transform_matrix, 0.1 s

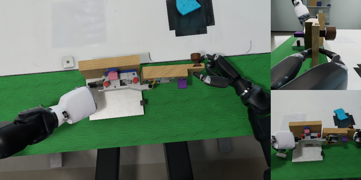R 506 -168 86, -2 100 -1, 100 2 1, 13, tips 6 99 171, 8 132 184, -6 94 121, -25 98 124, -43 98 120. L 410 174 91, 11 20 -97, 26 -95 -16, 28, tips 5 116 163, 5 168 168, 14 113 108, 34 116 106, 51 119 104. Camera 306 23 1218, 13 -1 -99, -5 -100 0
right matrix: -0.010 1.000 -0.020 0.506 0.010 0.020 1.000 -0.168 1.000 0.010 -0.010 0.086; gripper: 0.013; thumb: 0.006 0.099 0.171; index: 0.008 0.132 0.184; middle: -0.006 0.094 0.121; ring: -0.025 0.098 0.124; little: -0.043 0.098 0.120
left matrix: 0.961 0.256 0.109 0.410 0.231 -0.953 0.197 0.174 0.154 -0.164 -0.974 0.091; gripper: 0.028; thumb: 0.005 0.116 0.163; index: 0.005 0.168 0.168; middle: 0.014 0.113 0.108; ring: 0.034 0.116 0.106; little: 0.051 0.119 0.104

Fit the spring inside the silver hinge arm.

right matrix: 0.000 1.000 -0.017 0.508 0.002 0.017 1.000 -0.169 1.000 0.000 -0.002 0.086; gripper: 0.000; index: 0.009 0.132 0.184
left matrix: 0.922 0.386 0.030 0.411 0.380 -0.917 0.120 0.191 0.074 -0.100 -0.992 0.085; gripper: 0.034; thumb: 0.005 0.117 0.163; index: 0.005 0.167 0.168
